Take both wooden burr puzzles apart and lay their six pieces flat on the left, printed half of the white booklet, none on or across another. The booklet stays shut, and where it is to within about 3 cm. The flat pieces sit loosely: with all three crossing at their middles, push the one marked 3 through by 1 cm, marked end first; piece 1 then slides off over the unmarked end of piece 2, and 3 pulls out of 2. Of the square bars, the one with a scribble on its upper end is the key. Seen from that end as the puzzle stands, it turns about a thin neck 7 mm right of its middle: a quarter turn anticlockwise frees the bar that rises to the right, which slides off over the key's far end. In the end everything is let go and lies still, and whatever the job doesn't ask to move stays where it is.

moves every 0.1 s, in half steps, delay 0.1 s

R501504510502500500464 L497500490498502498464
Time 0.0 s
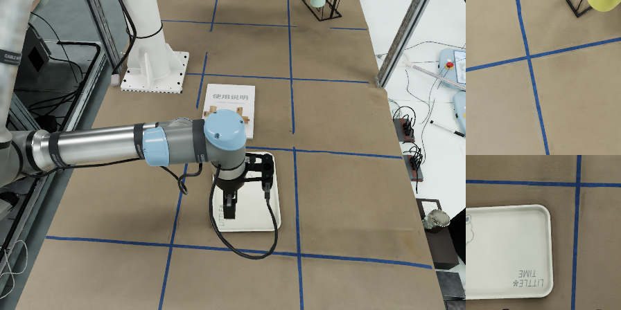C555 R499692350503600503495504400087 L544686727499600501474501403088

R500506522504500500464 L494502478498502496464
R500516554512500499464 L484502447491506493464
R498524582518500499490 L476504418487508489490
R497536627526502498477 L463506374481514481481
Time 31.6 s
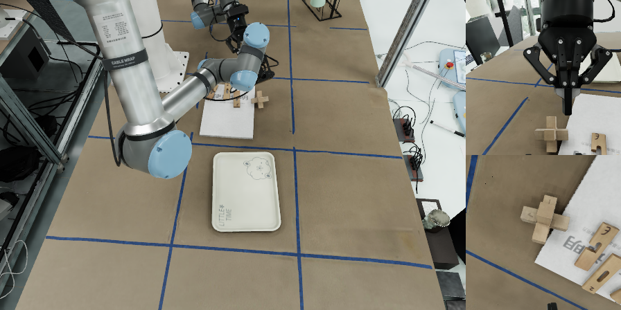C555 R516712501498587550408518465000 L516712521531546417405511471046

R482464445509476463540 L511510487499480540500
R474448418514462445533 L519512481498470560500
R466432396519454430517 L524516478500462578500
R459420381520446418505 L528518474499456590500
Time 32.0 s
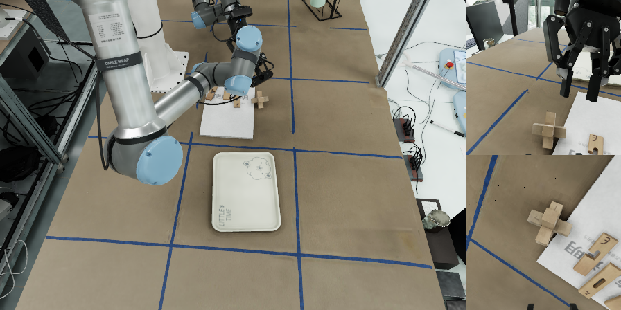C555 R514708494506584554417535456040 L517714520529552420407494463046

R454412369523440410506 L530520472499452598500
R452406363523438406500 L530522470500450602500
R451404359525438402500 L530524470500448606500
R451402359525438402500 L530524470500448606500
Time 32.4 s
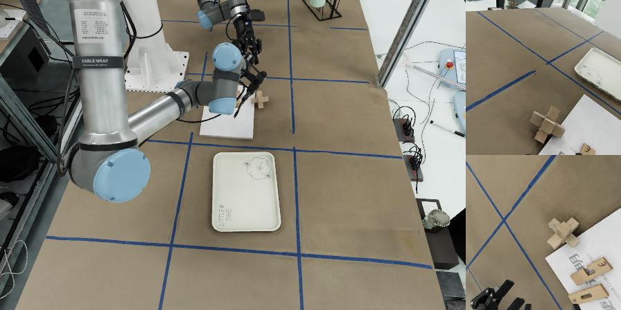C555 R509698478521573565449565444046 L520717516520562424427458446046

R451404359523438404500 L532524470500448606500
R454414371521444412500 L532524470500448606500
R459426383518452422500 L532524470500448606500
R467444408514462441500 L530520472501452600500
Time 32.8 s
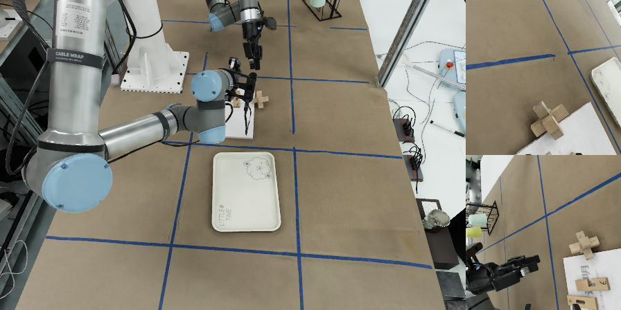C555 R504687465528558577487581443046 L522720513509568427459436435046

R475458430511472455500 L528516474501456592500
R482474453506482471500 L522512478500464576500
R490486471503490484500 L519508483500470560500
R495494482501496492500 L513504489499480540500
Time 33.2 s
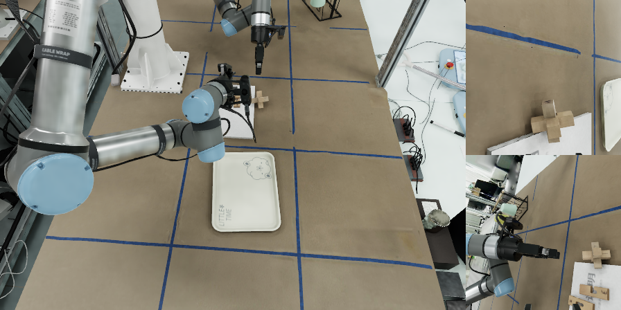C555 R501681456528548583512584448046 L525723509495569428499427431046

R497498490 L510502493500488524500
R500502494 L508500497499494512500
R500502494 L506498500500496506500
R500502496 L504496500
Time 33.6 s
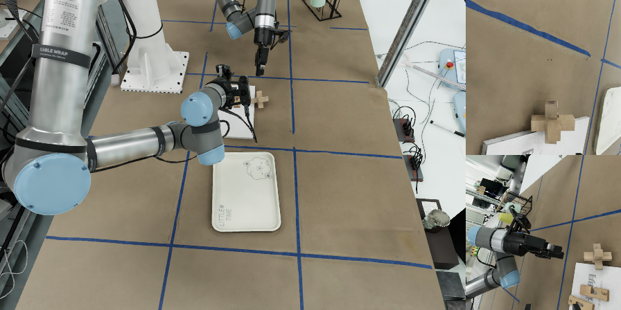C555 R500681455528547584515584448046 L526723508491568427513428432046

R500502496 L504496500
R500502496 L504496500
R500502496 L504496500
R500502496 L504496500
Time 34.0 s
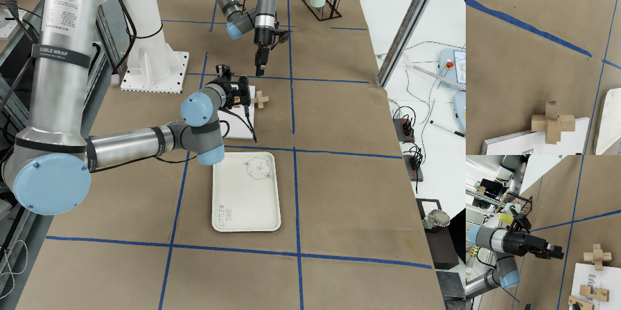C555 R500681454528547584515584448046 L526723508491568427514429431046

L504496500
L504496500
L504496500
hold
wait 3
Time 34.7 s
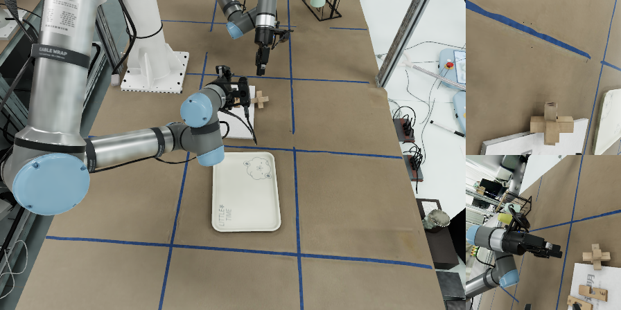C555 R500681454528547584515584448046 L527723508491568427514429432046

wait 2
L497508492
L499516482
L499538458500500496500
L497556434499498492500
L494570420501498492500
L493576412501498492500
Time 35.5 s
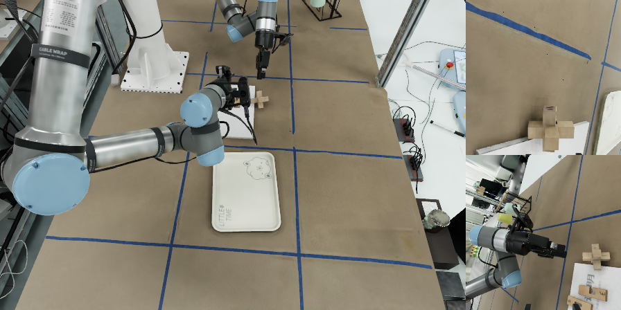C555 R500681454528547584515584448046 L527727503493568427513428432046

L493564428
L494548446
L493532466500500498460
L494520478500500500460
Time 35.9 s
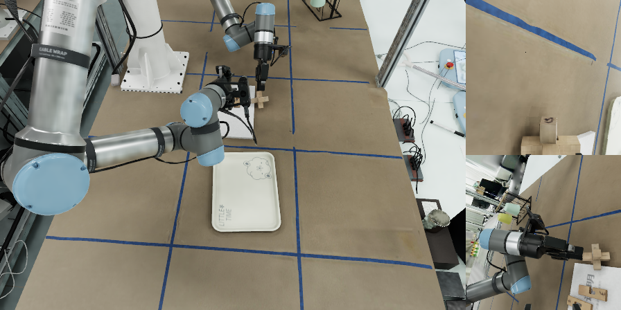C555 R500681454528547584515584448046 L527734495495569427512428431046

L495512488500500500460
L495508492
L496506496500500500470
L496504498500500500481
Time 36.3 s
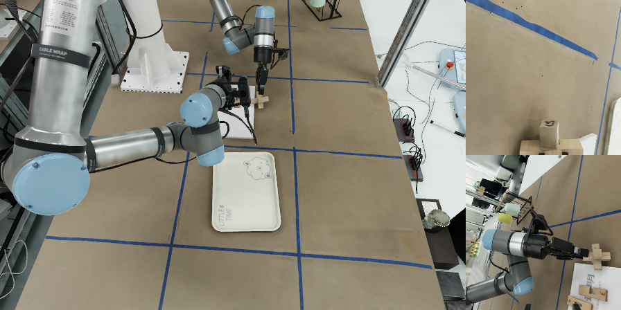C555 R500681454528547584515584448046 L527735494495569427512428431020

L496504498500500500481
L494504500500500500481
L494504500
L494504500
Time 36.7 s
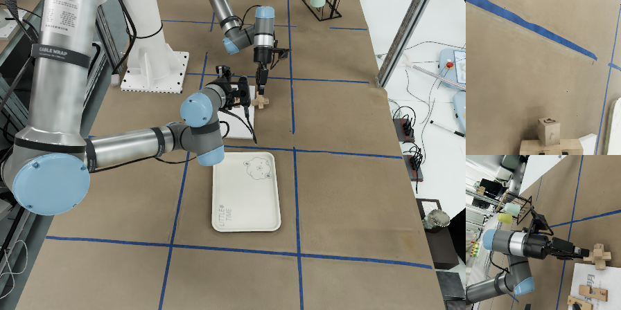C555 R500681454528547584515584448046 L527735493495568427512428432020

L494504500
L496506500
L496506502
L498504502
L498504502
L498504502
L498504502
L498504502
L498492502
L498482502500502500490
R502502504500502504500 L498454504497508490490
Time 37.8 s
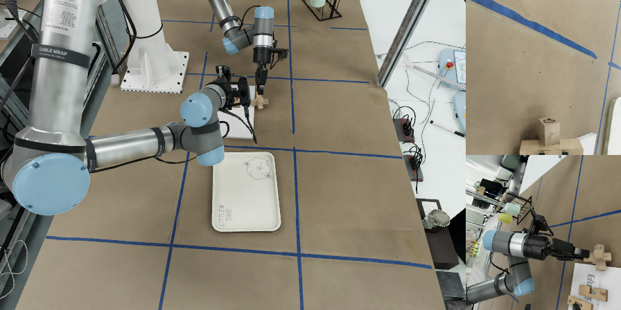C555 R500681454528547584515584448046 L526735494495568427512428431020

R502502506503506510500 L498426506497514482490
R507504516506514524500 L499418512491526465490
R510506523509524537500 L499418520488536449490
R515508535514536557500 L496432524485546433490
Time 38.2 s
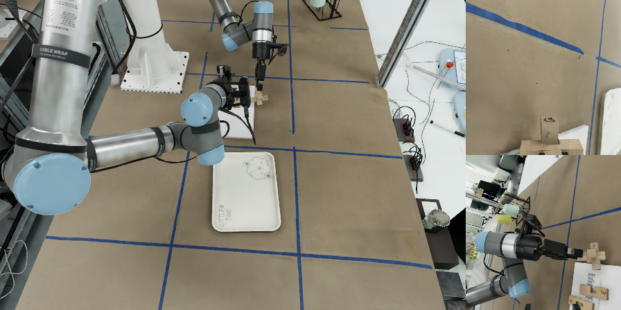C555 R501681455528547583508586449046 L525727494496567426500426433020

R519510543517544571500 L494446529482554421490
R522512551522552583500 L492456531481560413490
R524514554523558591500 L488462533479564407490
R524514558525560594500 L486466531479566405490
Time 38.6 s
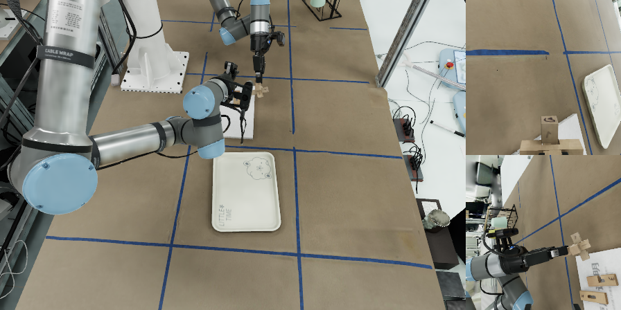C555 R502682459529549582478587455046 L525722497499563422467427441020

R524514558525562596500 L484468533479568403490
R524514558525562598500 L484468533479568403490
R524514558525562598500 L484468533479568403490
R525514560525562598500 L484468533479568403490
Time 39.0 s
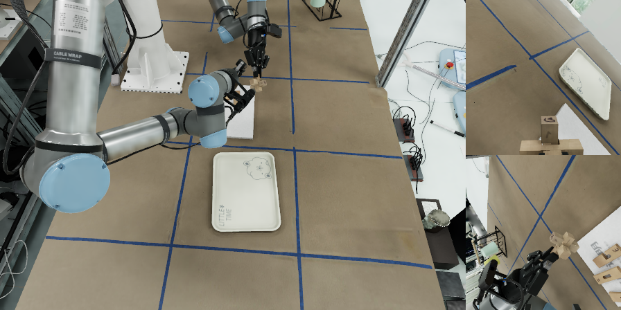C555 R506684467529553579432570478046 L523718502500555417422447465020

R525516562523562599500 L484468533477568405490
R527524572523558591500 L488468533477568405490
R530534580520552585500 L491470535479566407490
R531546590517542567500 L490472531480558415490
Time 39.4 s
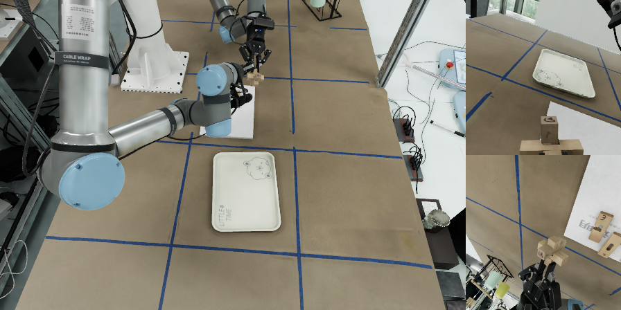C555 R509686475527556578408539504046 L520714505496548412402481494020

R533560596512534555500 L492476529482552425490
R528554582509522535500 L496482522488540443490
R523546564504514522500 L497486516491528459490
R515532543503508512500 L501490512494518474490
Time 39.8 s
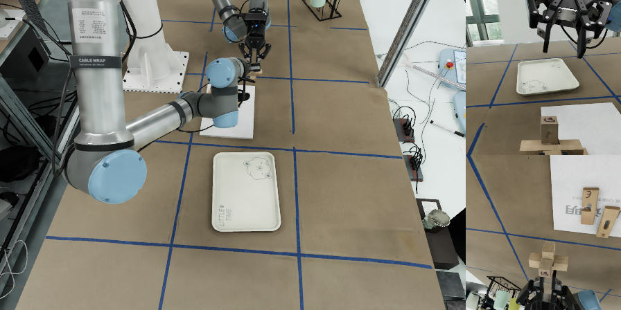C555 R513692486525558578403518518046 L519712508491544411402510515020

R508520523500504506500 L503494508497510484490
R505512512 L504496504497506492490
R502508506 L504496502
R502506502 L506496502
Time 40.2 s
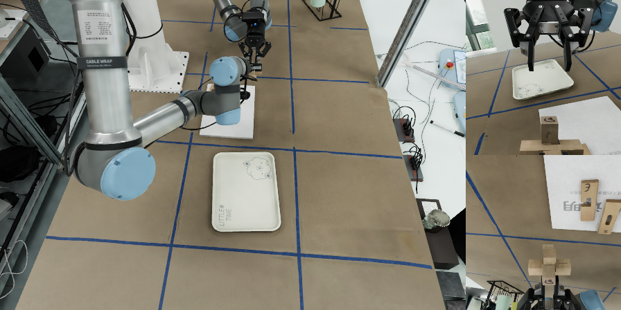C555 R514694489525558577403516520046 L519711509490543410403516519020

R502504500 L506496500
R500504500 L506494500
R500504500 L504494500
R500504498 L504494500
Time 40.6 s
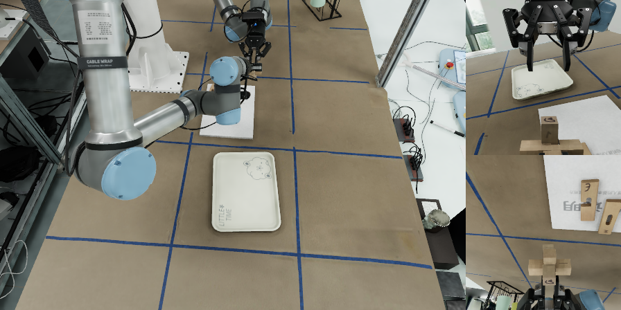C555 R514695489525558577403516520046 L519711510489543410403516519020

L504494498
L504494498
L504496498
L504496500
L504496500
L504496500
L504496500
L504496500
L504496500
L504496498
L504496498
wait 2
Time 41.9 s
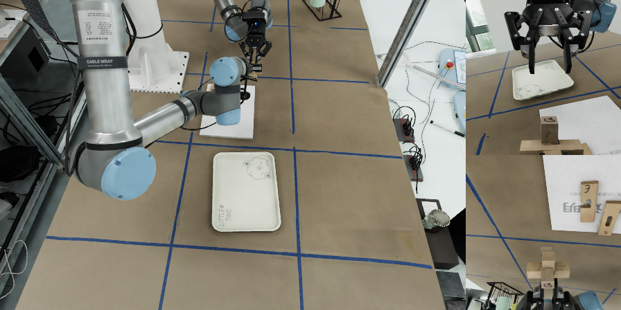C555 R514695489525558577403516520046 L519711509489543410403517519020

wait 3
R503506510
R507514518
R515534541502502500500
R525554560504504502500
R530564576506504502500
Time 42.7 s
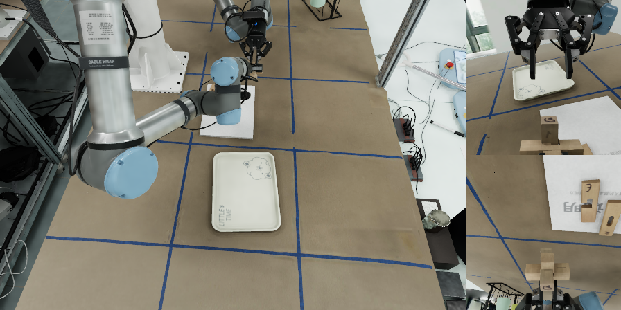C555 R515697491525558577403516520046 L519711509489543410403517519020

R532570584506504502500
R525558570
R518542555
R513528535502502500460
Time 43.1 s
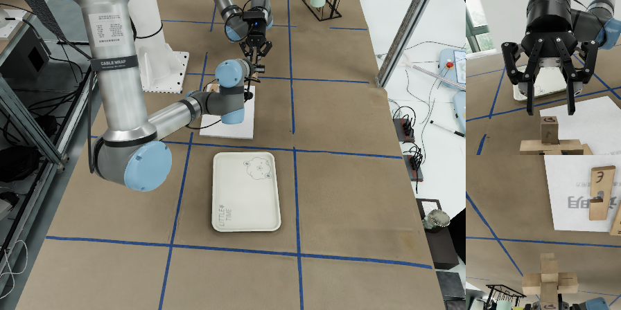C555 R518705500526556578404515522046 L519711509489543410403517519020

R508516521500500500460
R505508512500500500460
R502504506
R500502504500500500468
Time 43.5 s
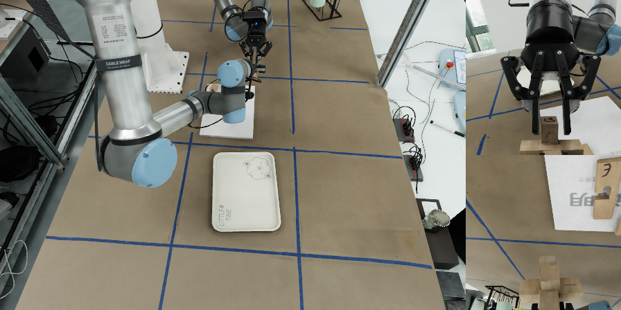C555 R519707503527556578404515522020 L519711509489543410403517519020

R500502502500500500480
R500502502500500500480
R500502502500500500480 L498500500500500500527
L498500502500500500527
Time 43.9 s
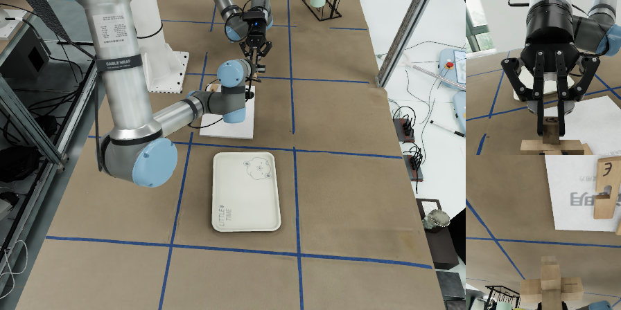C555 R519707503527556578404514522020 L519711509489543410403517519020

L498500502500500500527
L498500500500500500527
L501496510500500500516
L501492520
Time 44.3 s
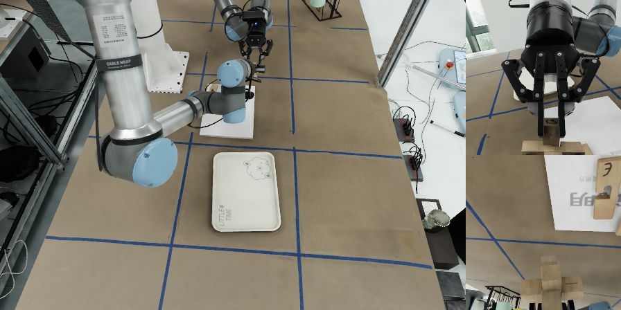C555 R519707503527556578404514522020 L519710509490543410403517519047

L503480546500496500500
L505470570500494500500
R500500500496496500490 L504470576502480502500
R500502500492492501490 L498476574502466504500
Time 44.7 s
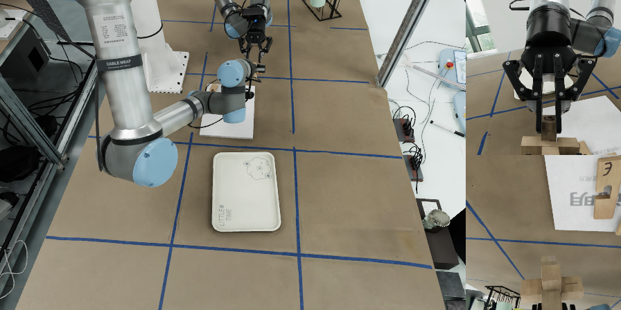C555 R519707503527556578404514522020 L519708515491543410403516518046

R502504502478480502490 L486494551502444506500
R504504504468468500490 L472510528503428508500
R507508508452452502490 L469522510503422510500
R509510509442440502490 L466526503505422510500
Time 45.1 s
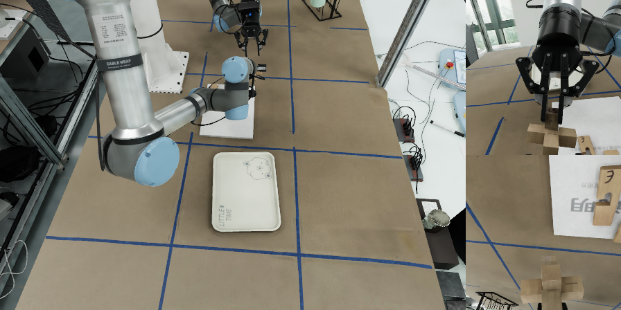C555 R519709504519564574402516512020 L518708520511544411401514494046

R509510509440438504490 L472524500503436508500
R509508507442440504490 L478518500502450506500
R504502506454452505490 L484512501502468504500
R502500504466464505490 L490508501502480502500
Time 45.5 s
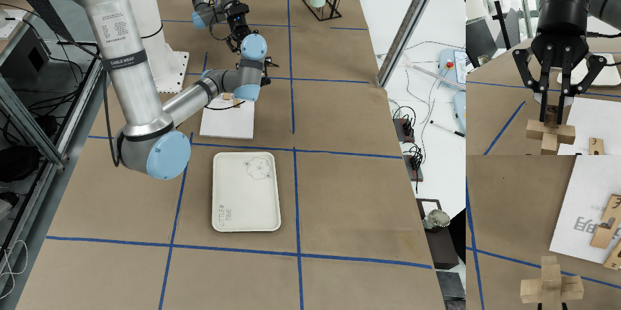C555 R521711505502581558402514483020 L515710520532545417406511469046

R502498502478476504490 L494504500500490500500
R500496500488486501490 L496502500
R502496500494492500490
R500496500
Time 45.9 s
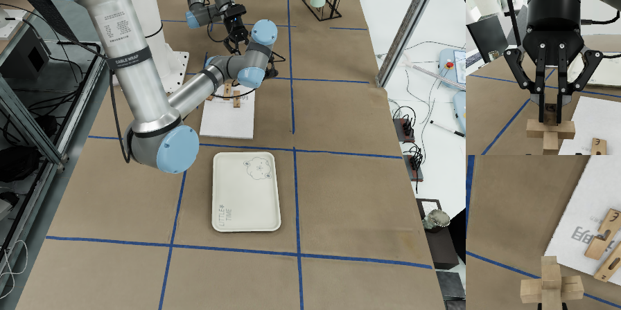C555 R521711505495586550404511473020 L514711520536546419407511465046

R500496500
R500496500
R502494500
R502494500
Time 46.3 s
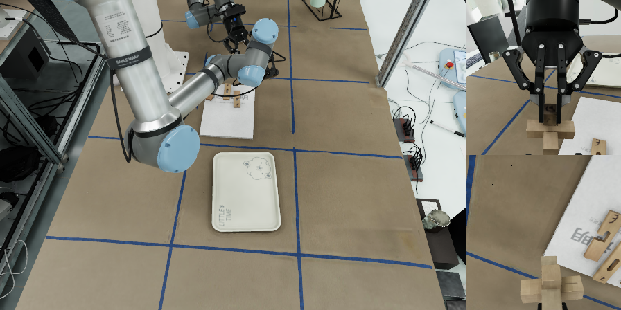C555 R521711505495586550405510472020 L514711520536545418407511465046

R502496500
R500496502
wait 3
L505508492
L511514483500502498500
L523530458500502494500
L533542435497504490500
L535542431497504490500
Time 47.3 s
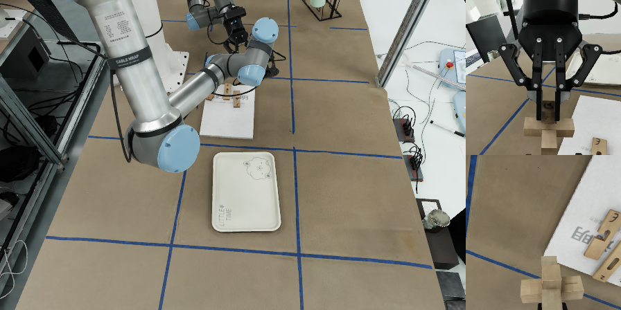C555 R521711505495586550405511472020 L515714517536545418407512466046

L533538435497502492500
L525524454498502494500
L518514471
L511506483500500498460
